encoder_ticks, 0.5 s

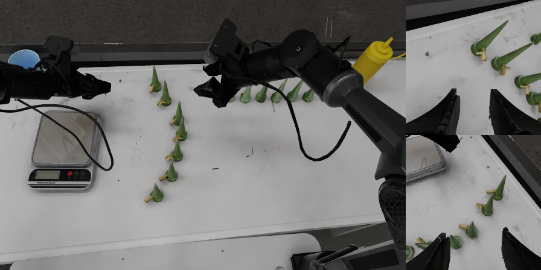R joints 15 96 -74 44 48 -71, 376 -75 212, 32 62 -71, 90 -44 2, 49. L joints 1 110 -68 -66 48 68, 438 160 113, 39 -65 -66, -52 -74 42, 28. Camera 2 5 718, 44 -11 -89, -8 -99 9
2217,3143,1209,2544,2599,1243,49,2063,3296,1278,1298,2596,2817,28

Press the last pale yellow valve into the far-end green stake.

2195,2937,1455,2511,2502,1315,50,2063,3296,1278,1298,2596,2817,29
